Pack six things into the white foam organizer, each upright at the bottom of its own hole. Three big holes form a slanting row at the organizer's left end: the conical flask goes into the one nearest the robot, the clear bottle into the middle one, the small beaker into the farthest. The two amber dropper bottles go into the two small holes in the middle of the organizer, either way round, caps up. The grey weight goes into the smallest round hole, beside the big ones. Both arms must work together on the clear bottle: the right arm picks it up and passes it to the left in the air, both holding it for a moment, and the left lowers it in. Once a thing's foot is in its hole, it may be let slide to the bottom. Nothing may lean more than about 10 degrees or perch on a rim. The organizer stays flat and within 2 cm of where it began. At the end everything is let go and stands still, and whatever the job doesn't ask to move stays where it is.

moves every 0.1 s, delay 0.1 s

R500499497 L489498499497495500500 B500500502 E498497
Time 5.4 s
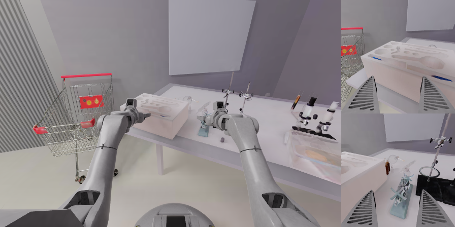C530 R560619437495546589600502504119e554595280 L452614438500543590600500500119e441594281 E500530

R500500496500498500500 L478496498494491500500
R500502493500497500500 L470492498491487499500
R501502491499496500500 L466490498490485498500
R501502493 L481492499493491498500
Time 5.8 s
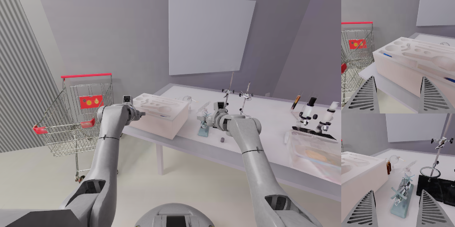C530 R559618435493545589600502507119e556595279 L441613436488552584599500514119e445591287 E500530

R503502492499498500500 L482492499493491498500
R501502489499496500500 L470494496490486498500
R502502492500497500500 L482493499494491498500
R503502490500496500500 L486490499494492497500
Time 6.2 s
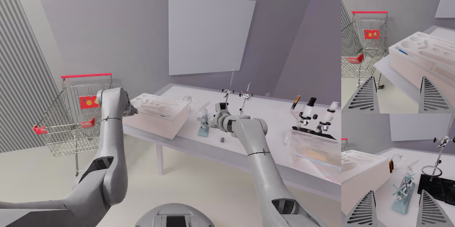C530 R560619432489546588599502511119e559597277 L431611435476561575595500530119e450583297 E500530

R501502486499494500500 L473494494491487496500
R504502483499494499500 L471489494490485494500
R503504482499494499500 L475487495490486493500e505459531
R503505482499493499500 L477486495491486493500e500457529
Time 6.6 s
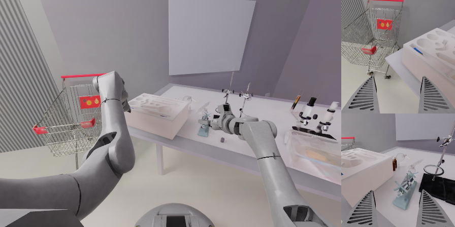C530 R560619427482547587598502519119e565598274 L418610432467572561588500548119e454572307 E500530

R503505482499493499500 L477485494492486492500
R504505483499493499500 L479485493492487491500
R503505483499493500500 L479483494493487491500
R504504483500494500495 L479482492494487491500
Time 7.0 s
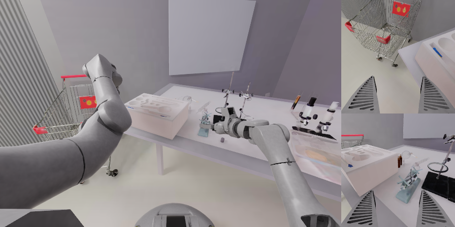C529 R560621420473548584596502529119e573600270 L408609426466584543576498565119e452556317 E500530

R503504483500493499495 L478482490495486490500
R502505482500493499494 L480483486496486489500
R503504483500493499500 L482483484497487488500
R502505483499493499495 L486486481497487487500e489469505
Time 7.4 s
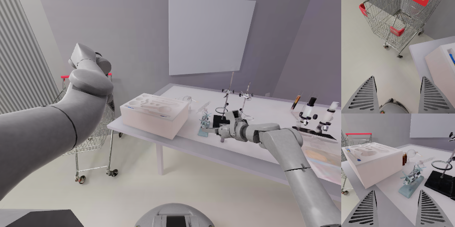C529 R561623414466549580592502538112e580600266 L400606419473592529561494579119e446542322 E500530

R502506483499493499500 L488487478498487487500e496468504
R502506483500493499495 L494482481500487487500
R502507483500493500500 L494485478500486487500
R503508483499493500495 L492486478500485488500
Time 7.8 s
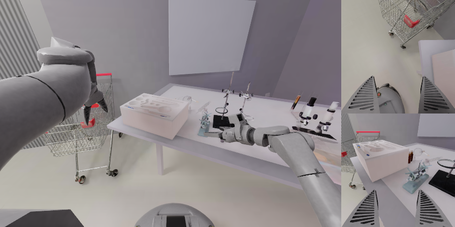C529 R561625407458549576588501547106e586599262 L397605409487597520544487589119e444531323 E500530

R503508483499493499500 L492487478500484488500
R503508483500493499494 L492487479500483488500
R503509482500493499495 L492488479500483489500
R503510482499493499493 L492488480500482489494
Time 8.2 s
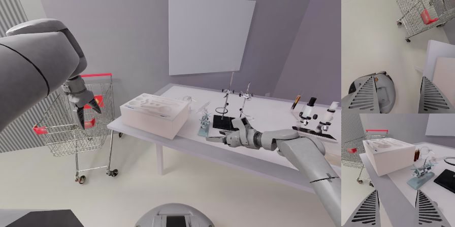C529 R561628400451550571583501556098e592598258 L396603399500599517521484596119e444519323 E500530

R502509483499493499496 L493490480499482489494e490462493
R503509483500493499493 L492489482500482490494
R503509483500493500495 L492488483501482490500
R503510482499493500492 L495492480500482489495
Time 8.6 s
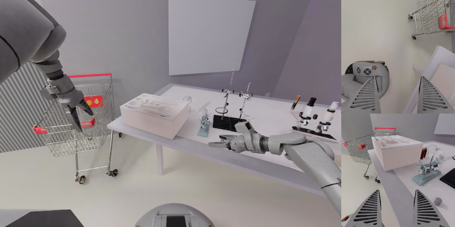C529 R562631394445551566577501564089e597597255 L394600390511598517495484599111e441506321 E500530

R502510483499494499494 L494492481500482490500
R502510483500494499491 L494492482500482490495
R502511483500493499494 L496494481500482490500
R503512483500493499491 L495494482501482490494
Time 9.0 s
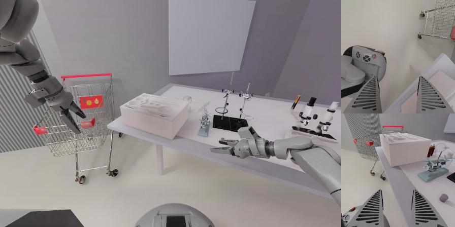C529 R562635387439552560570500571078e600595252 L393598382520596520469487594104e437496318 E500530

R503511483500493499494 L497495483502482490500e486473485
R502512482499493499491 L498495484502483490494e484470482
R502513483499493499494 L496492484503482490500
R501513483500493499491 L497493484503483490495
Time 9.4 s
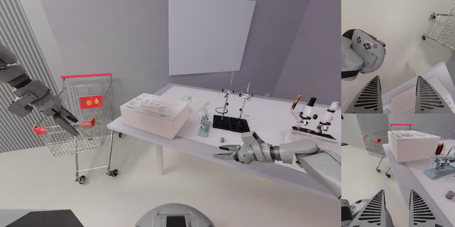C529 R563639380434553553563500578065e603594251 L392597375528592528446491584095e433486312 E500530

R502512484500493499494 L497494484504483490500
R501512486500494499492 L495495484504483491494e482474476
R502510489500495499495e511493498 L496495484504484492500e481474473
R501505493e512492498 L499494491504489494500
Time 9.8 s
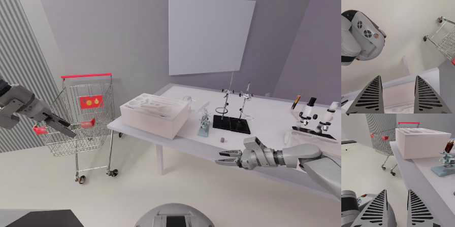C529 R563644375430554547556500583054e604593251 L390596369531587539428495569088e427479305 E500530

R504503496 L499496492503492496500
R501504495500498500500 L498497491503492496500
R499504495 L498496492503492496500e489487482
R500502497 L499496495503493496500e488488482
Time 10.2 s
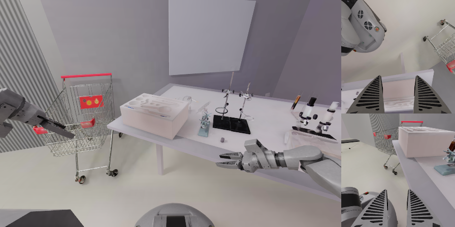C529 R564645372429554545554500584053e607591250 L390595365531583546420498559087e424473300 E500530

Re509494500 L500497497502495497500
R500501498500499500495e510493500 L500498496502496498494
R503502497500499499495 L499499494502495498494
R501501498 L499498494503494498500
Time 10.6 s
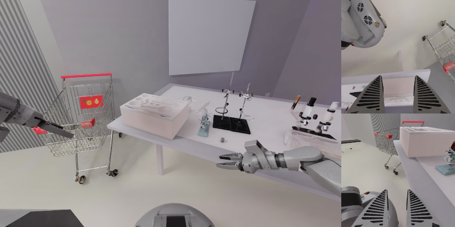C529 R564646372429554544553500585049e609590250 L390594363531581550415499553082e421470295 E500530

R500501498500499500500 L499497496503495498500
L499497499502498499500e494496491
L499498501e495497493
hold
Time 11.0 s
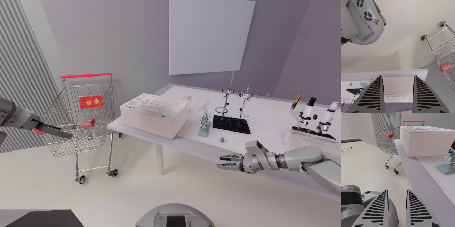C529 R564647371428554544552500585048e609589250 L389594361530579554413499549080e419469292 E500530

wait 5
B504502495
B509504490
B513505486
B517507484
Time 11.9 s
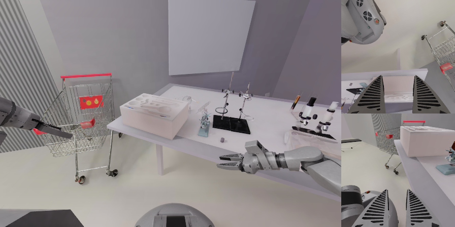C529 R564646371428554544552500585048e609589250 L389594362530579554413499549080e419468293 E500530

B519509483
B520510482
B520510482
B520510482
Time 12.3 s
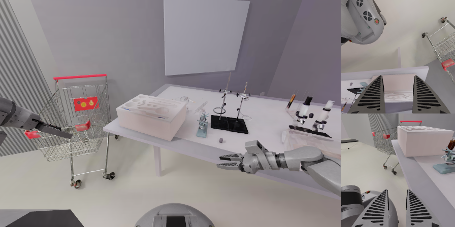C530 R564644376429554545554500584048e607587254 L389591370531579554414499551080e417466299 E500530

B520510482
B520510482
B520510483
B520510483
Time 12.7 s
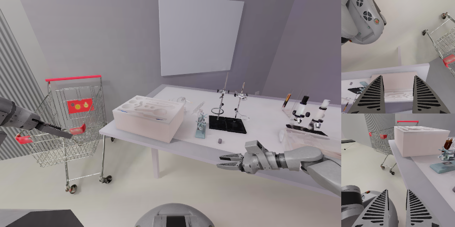C530 R564645374429554544553500585048e608588253 L389592367530579554413499550080e418467296 E500530

B520510483
B520510482
B520510482
B520510482
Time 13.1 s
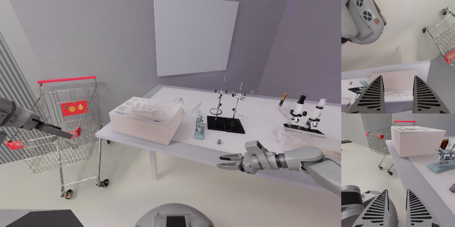C530 R564646374429554544553500585048e608589253 L389593367530579554413499550080e418468296 E500530

B520510482
B520510482
B520510482
B520510483
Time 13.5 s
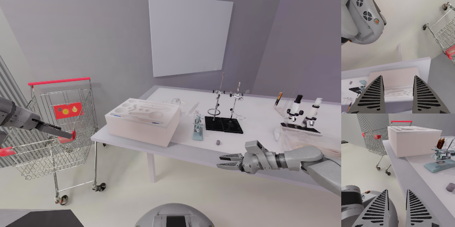C529 R562645377429554545553500585048e606588255 L387592370531579554414499550080e416467300 E500530

B520510483
B520510483
B520510482
B520510482
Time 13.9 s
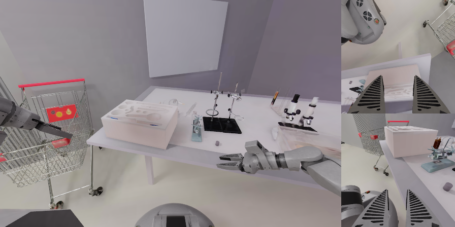C530 R562644375429554545554500584048e605587253 L387591369531579554414499551080e415466299 E500530

B520510482
B520510482
B520510482
B520510482
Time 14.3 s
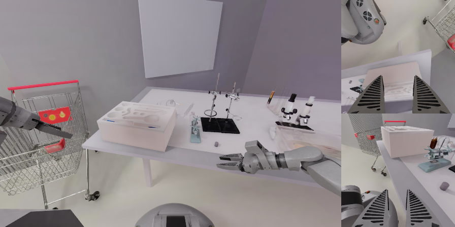C531 R562646372429554545554500584048e606589250 L388593366531579554414499551080e416468295 E500530

B520510482
B520510483
B520510483
B519510483
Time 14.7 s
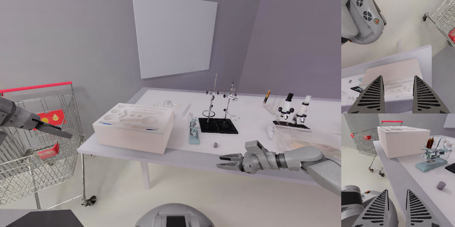C530 R563644373429554545554500584048e606587251 L388591367531579554414499551080e416466297 E500530

B519510482
B519510482
B519510482
B520510482
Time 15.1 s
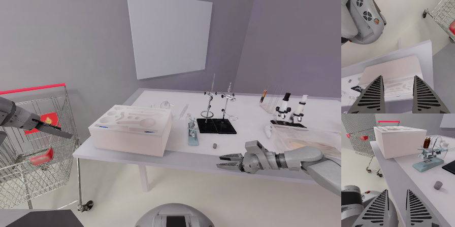C531 R563648374429554544553500585048e607591253 L388595366530579554413499550080e417470296 E500530

B520510483
B520510483
B520510483
B520510482
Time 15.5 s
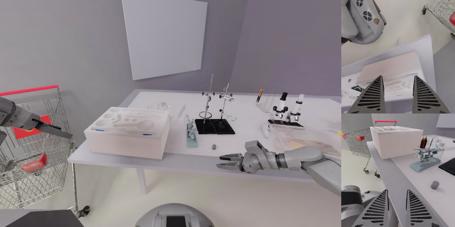C531 R563650376429554544553500585048e607593254 L388597368530579554413499550080e417472298 E500530

B519510482
B519510482
B519510482
B519511482
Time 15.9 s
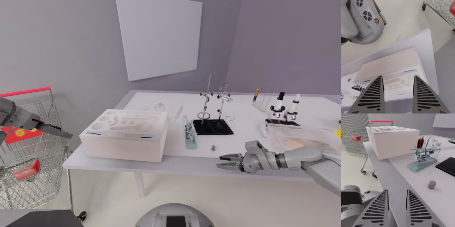C530 R564645374428554544552500586048e610588254 L390592365530579554413499549080e419467295 E500530

B519511483
B520511483
B520510483
B520510482
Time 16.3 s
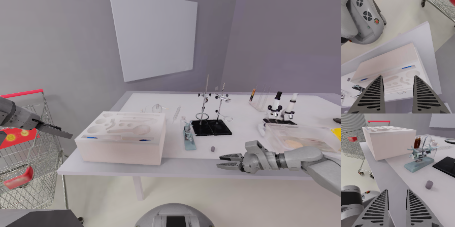C530 R566646376429554545553500585048e610589254 L392593369531579554414499550080e420468298 E500530

B520510482
B519510482
B519510482
B519510482
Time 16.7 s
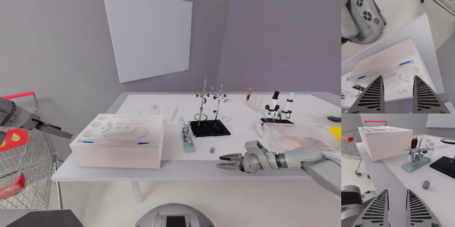C530 R563641376429554545554500584048e606584254 L388588370531579554414499551080e416463299 E500530

B519510483
B519510482
B520510483
B520509482
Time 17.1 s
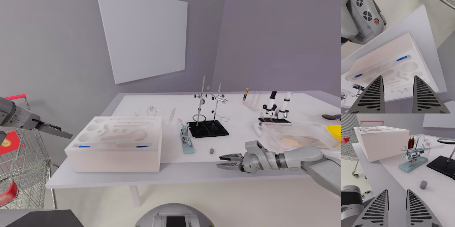C531 R562646374429554545554500584048e605589252 L387593368531579553414499551080e415468298 E500530

B520509482
B520509482
B520509482
B520508482
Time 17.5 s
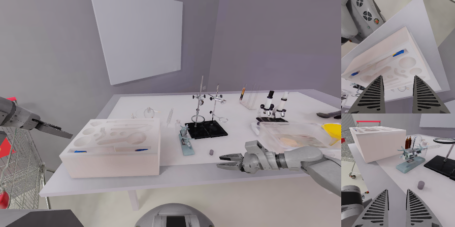C530 R564643377428554544552500585048e609586255 L390590367530579554413499549080e419465297 E500530

B520508483
B520508483
B521507483
B521507482
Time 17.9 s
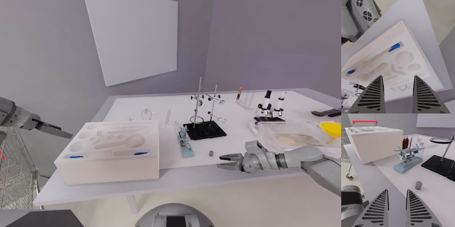C530 R563645375429554545553500585048e607588254 L388592368530579554413499550080e417467298 E500530

B521507482
B521507482
B521507482
B521507482
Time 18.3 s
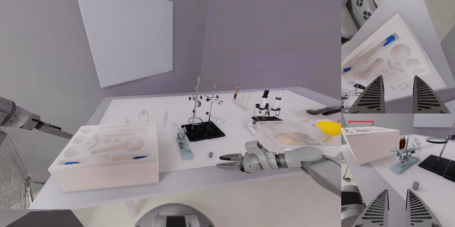C530 R563646377429554545554500584048e606589255 L388593371531579554414499551080e416468300 E500530

B521507483
B521507483
B521507483
B521508482
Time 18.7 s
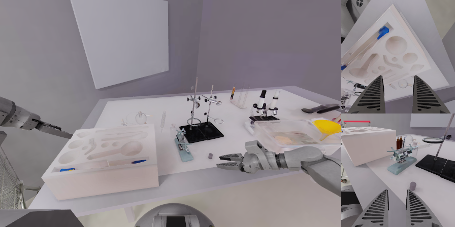C529 R561641375428554544552500585048e607584254 L387588366530579554413499549080e416463296 E500530

B521508482
B521508482
B521507482
B521507482
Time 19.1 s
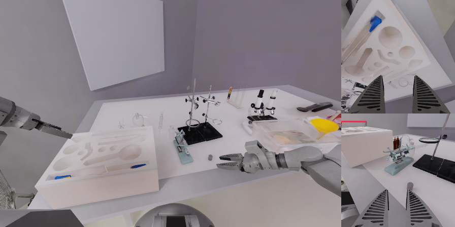C530 R564643375429554545553500585048e607586254 L389590369531579554414499550080e417465298 E500530

B521507482
B521507482
B521507483
B521508483
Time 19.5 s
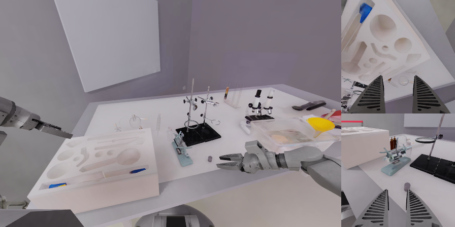C530 R565646376429554544553500585048e610589255 L391593369530579554413499550080e419468298 E500530

B521508482
B521508482
B521508482
B521507482
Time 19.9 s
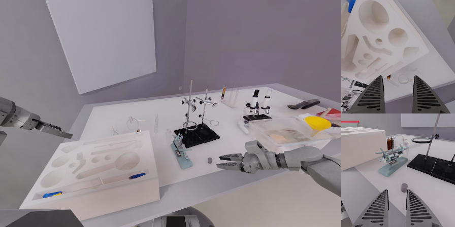C529 R562643376429554545554500584048e605586254 L387590370531579554414499551080e415465299 E500530

B521507483
B521507482
B521507483
B521508482
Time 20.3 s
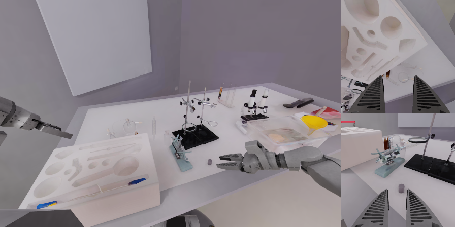C529 R561641369429554545554500584048e604584247 L386588364531579553414499551080e414463293 E500530

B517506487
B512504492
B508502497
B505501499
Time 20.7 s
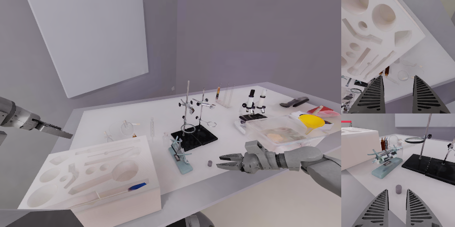C530 R562640374429554545553500585048e606583252 L388587367531579554414499550080e416462296 E500530

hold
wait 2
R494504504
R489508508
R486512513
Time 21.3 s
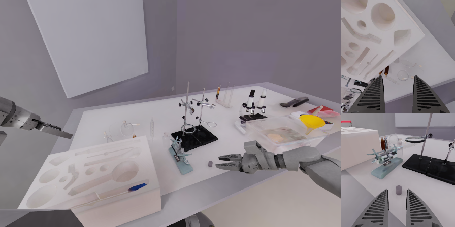C530 R561641374429554544553500585048e606583253 L388587367530579554413499550080e416462296 E500530

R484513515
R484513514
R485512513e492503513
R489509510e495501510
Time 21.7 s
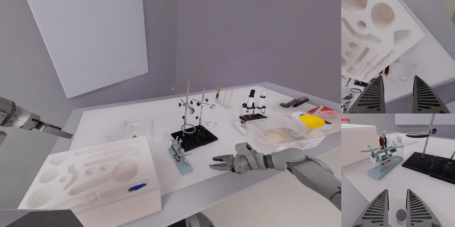C530 R555647379429555544553500585048e602585257 L388587367530579554413499550080e416462296 E500530

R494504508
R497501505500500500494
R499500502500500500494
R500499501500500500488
